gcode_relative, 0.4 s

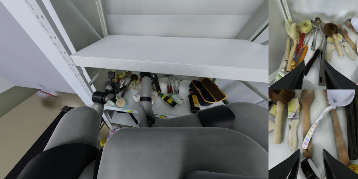R 594 -59 105, 58 2 -82, 3 -100 0, 40. L 524 196 161, 91 -13 -40, -14 -99 0, 34. Base. Camera 65 59 563, 70 -1 -72, -1 -100 0

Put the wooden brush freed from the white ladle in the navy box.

T1 G91 G1 X5.1 Y46.7 Z-8.4 A0.3 B1.8 C1.4 S42.0
T2 G91 G1 X-0.1 Y-0.3 Z-0.1 A0.0 B0.0 C0.0 S35.1
M100 (base) 0.0 0.0 -0.1
